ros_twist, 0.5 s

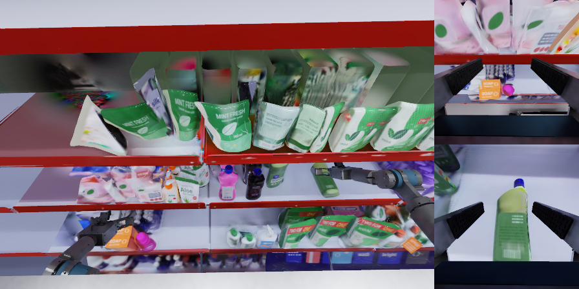R 662 -498 60, 69 4 -73, 6 -100 0, 92. L 455 386 67, 76 0 -65, 0 -100 0, 92. Base. Camera 49 -1 848, 71 0 -71, -1 -100 -1

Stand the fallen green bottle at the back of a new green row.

right_twist: {linear: {x: 0.006, y: -0.013, z: -0.029}, angular: {x: 0.00, y: 0.02, z: -0.02}}
right_gripper: {position: 0.093}
left_twist: {linear: {x: 0.000, y: 0.000, z: 0.000}, angular: {x: 0.00, y: 0.00, z: 0.00}}
left_gripper: {position: 0.092}
cmd_vel: {linear: {x: 0.000, y: 0.000}, angular: {z: -0.002}}
